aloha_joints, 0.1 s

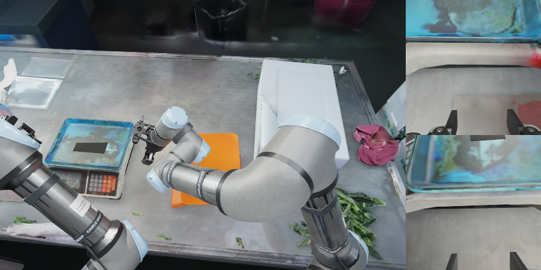R joints -38 -124 -98 -22 106 -30, 495 240 88, 4 51 -86, 100 -8 0, 58. L joints -34 -135 -64 -99 75 154, 523 721 84, -5 -51 -86, -100 8 1, 58. Camera 2 -32 956, 56 4 -83, 3 -100 -3
[-0.591, -2.348, -1.112, -1.736, 1.317, 2.684, 0.66, -0.658, -2.157, -1.710, -0.384, 1.852, -0.518, 0.67]

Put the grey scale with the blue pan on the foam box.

[-0.617, -2.324, -1.277, -1.588, 1.306, 2.661, 0.67, -0.620, -2.277, -1.646, -0.316, 1.834, -0.484, 0.67]
